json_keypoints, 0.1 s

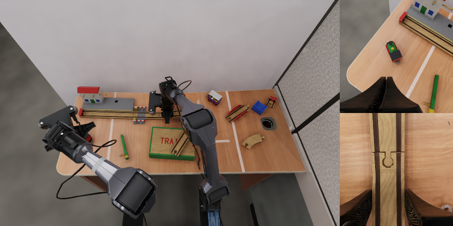R 385 17 28, 1 5 -100, 100 -3 1, 40. L 187 356 219, 39 26 -88, 54 -84 0, 1. Camera -130 13 921, 50 -1 -86, -2 -100 0
{"right": {"points": [384.3, 11.2, 147.4, 355.4, 18.2, 27.3, 415.0, 16.2, 27.7]}, "left": {"points": [140.5, 325.6, 325.0, 193.1, 347.3, 218.8, 181.5, 365.2, 218.9]}}

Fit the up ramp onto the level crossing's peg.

{"right": {"points": [385.1, 11.1, 146.7, 349.2, 18.5, 26.8, 421.5, 16.0, 26.9]}, "left": {"points": [140.6, 325.5, 325.0, 193.2, 347.2, 218.8, 181.6, 365.1, 218.9]}}
